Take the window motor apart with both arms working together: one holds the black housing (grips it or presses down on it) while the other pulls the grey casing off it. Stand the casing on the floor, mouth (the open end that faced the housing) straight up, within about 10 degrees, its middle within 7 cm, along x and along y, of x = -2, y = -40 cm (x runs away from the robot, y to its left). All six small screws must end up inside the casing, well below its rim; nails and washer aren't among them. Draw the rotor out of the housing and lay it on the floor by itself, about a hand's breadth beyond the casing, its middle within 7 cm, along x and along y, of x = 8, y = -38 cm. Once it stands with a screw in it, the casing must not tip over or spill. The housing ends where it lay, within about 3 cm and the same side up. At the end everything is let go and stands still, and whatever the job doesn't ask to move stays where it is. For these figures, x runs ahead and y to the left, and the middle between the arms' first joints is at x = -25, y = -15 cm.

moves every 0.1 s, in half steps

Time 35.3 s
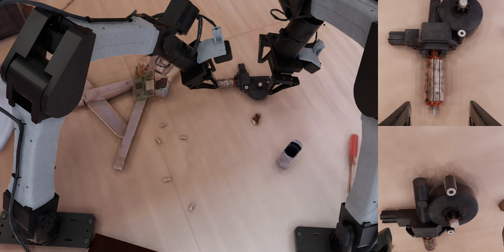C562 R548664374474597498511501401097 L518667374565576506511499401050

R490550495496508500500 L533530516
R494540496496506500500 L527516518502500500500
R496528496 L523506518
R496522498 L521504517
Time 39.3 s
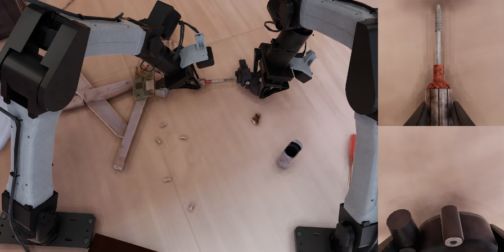C562 R545670373475597496507498400071 L506673376562578505513496401022

R498510502 L485448493507506491490
R500536494 L493446490507506491490
R501556482 L495444490507506491490
R502548478492500499490 L495446490505506492490
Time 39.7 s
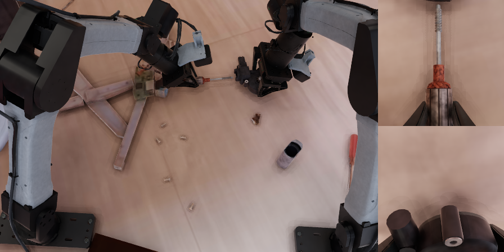C562 R545671374474597500508502400071 L505671376562578505512497401022

R503536480492500499490 L495446490505504492490
R503530484492500499526 L495444492505504492490
R503530484492500499526 L496442494505504492490
R503530484492500499521 L498440494505504490490
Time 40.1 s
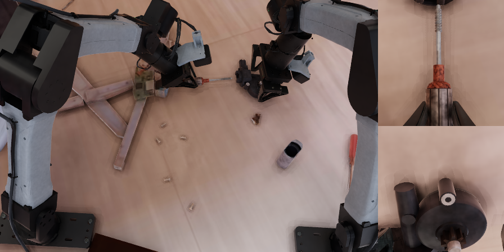C562 R545671374474597500508502400095 L505671375561579504512496401022

R505530484492500499500 L498440498507504489490
R513502483492500499500 L500436500507504489490
R519470487494500498500 L500434500507504489490
R526444492 L504432502509504489490
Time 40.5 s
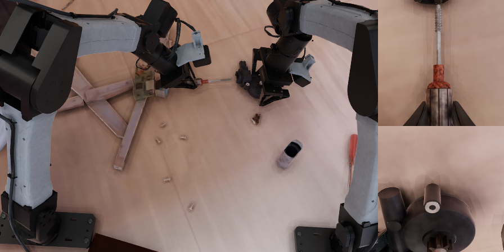C562 R545672370475597495508497400095 L504670374561580503512495401022

R528420502 L506428504511504487490
R536410503512486499500 L512424503511502487490
R544414495516474499500 L518422503511500487490
R551430478516460497500 L542426495509490489490
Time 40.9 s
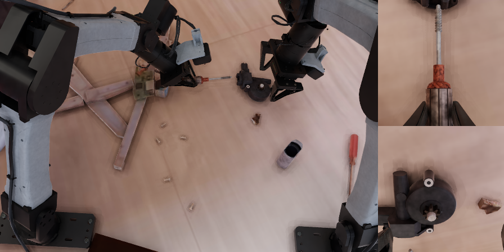C562 R549660367475597494515497401095 L505668374561579504513496401022

R556442468516454495500 L565430489509482489490
R559452456514448493500 L585436482509476491490
R564460445509448489500 L582446476505470492490
R566466443509446487500 L573454479502466494490
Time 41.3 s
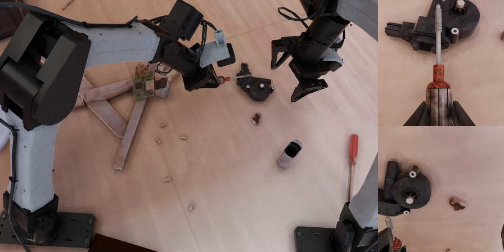C562 R556652360477597494537503407095 L519665371562577513521499402022

R566466445509446487500 L567460483502464496490
R568468443509444487500 L565464485502462496490
R568470443509444487500 L572464491504462496490
R568476439509444487492 L576466495504462496490
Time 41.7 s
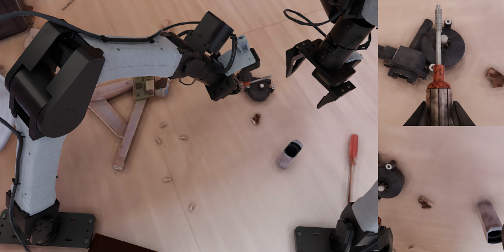C562 R565646351482598494560506420094 L532663365560577522535499406022

R568480439509444487492 L576474499504462496490
R570484437507442487484 L572486499502462498490
R570488435507442487488 L572488499502462498490
R569492433505442488482 L570484497502462498490
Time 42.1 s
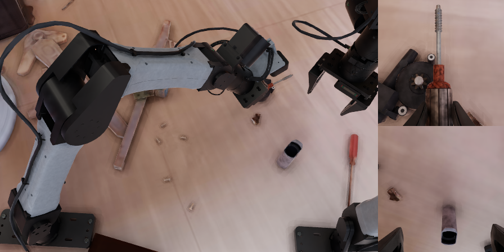C562 R574642341487599496578508438074 L546663362556577530548499412022

R567494433505442488487 L570484495504462498490
R567496433505442488482 L570482495504460498490
R567496433503442488487 L570482497504460498490
R567496431503442488482 L568490501506460498490
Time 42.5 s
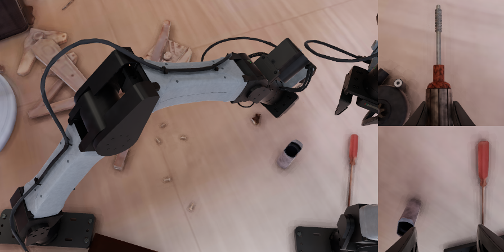C562 R583641331492600499591507460049 L559664358550578537561499420022

R565496431503442488488 L569494505506460496490
R547500451499456490494 L539492511506468496490
R541500457497458490487 L524504520506476496490
R539502457497460492487 L516510529506484498490
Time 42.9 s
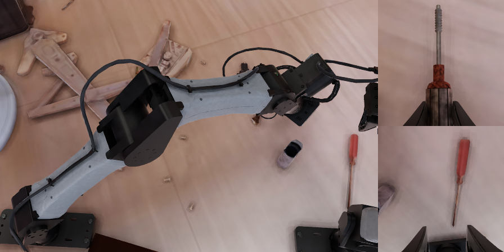C562 R590640323495600501598505480032 L568667357546578543569499428022

R541502453497464492494 L518514531506490498490
R530500466498472494500 L508510524506492500490
R519504479496480496500 L501508520504494500490
R511506485494488498500 L499500520506494500490
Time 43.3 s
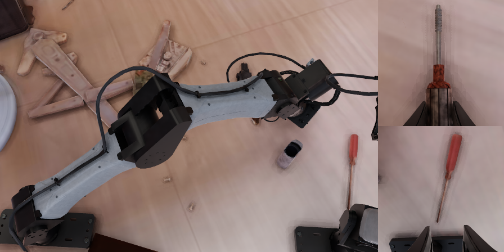C562 R593639319497600502600503493029 L570673358545578544571500429022

R509506487494494498500 L502496522506494498490
R507506489494496498500 L502498522506494498490
R507506489494498498500 L504494522506496498490
R505504490494500498500 L502492522506496496490
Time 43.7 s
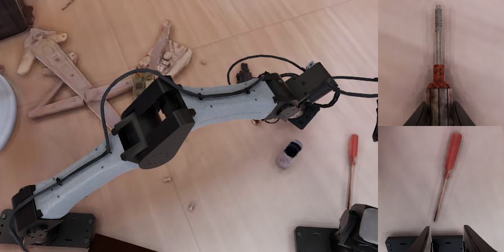C562 R594639319498600501600502495029 L571675358544578544571500429022

R506504494 L499496520506496498490
R504502498 L495504518506496498490
L493506517504496500490
L489508515504496502490
